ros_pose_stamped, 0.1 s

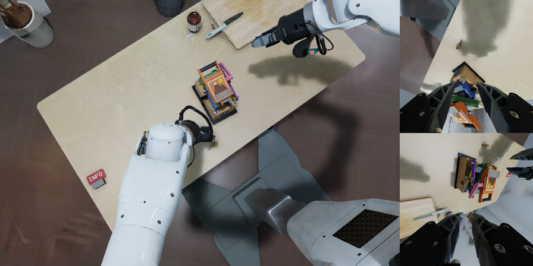R 539 -127 263, 38 55 -75, -17 83 53, 14. L 430 133 163, 16 -45 -88, 73 66 -20, 41. Camera 304 207 903, 14 -9 -99, -52 -85 0
right_pose: {position: {x: 0.5389, y: -0.1266, z: 0.2634}, orientation: {x: -0.028, y: 0.934, z: 0.288, w: 0.210}}
right_gripper: {position: 0.0139}
left_pose: {position: {x: 0.4303, y: 0.1328, z: 0.1626}, orientation: {x: 0.371, y: 0.895, z: -0.181, w: 0.166}}
left_gripper: {position: 0.0405}

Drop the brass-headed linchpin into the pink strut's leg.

right_pose: {position: {x: 0.5400, y: -0.1293, z: 0.2643}, orientation: {x: -0.027, y: 0.931, z: 0.296, w: 0.210}}
right_gripper: {position: 0.0129}
left_pose: {position: {x: 0.4120, y: 0.1290, z: 0.1462}, orientation: {x: 0.442, y: 0.870, z: -0.164, w: 0.146}}
left_gripper: {position: 0.0402}
